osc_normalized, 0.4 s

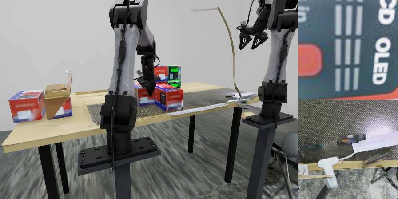R 276 -484 302, 46 -1 -89, -1 -100 0, 94. L 361 70 66, 21 -16 -96, 1 -99 16, 0. Camera -389 383 254, 89 -37 -26, -38 -92 0

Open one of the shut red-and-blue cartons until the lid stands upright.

[0.000, 0.000, 0.000, 0.000, 0.000, 0.000, -1.00, 0.003, -0.233, -0.005, -0.034, 0.004, 0.010, 1.00]
